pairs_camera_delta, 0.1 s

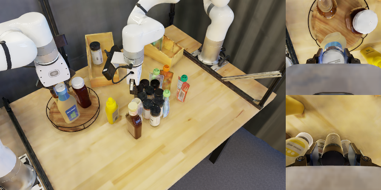R -36 -34 1025, -1 63 77, 14 -77 63, 55. L -309 -20 868, 0 63 78, 87 -38 31, 40. Camera 890, 0 -63 -78

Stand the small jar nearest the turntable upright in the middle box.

R: position x=+5 y=+5 z=+5 rotation rx=+0.1 ry=+0.0 rz=-0.1 | L: position x=-1 y=+2 z=+3 rotation rx=+0.1 ry=+0.0 rz=-0.1 grip=-15
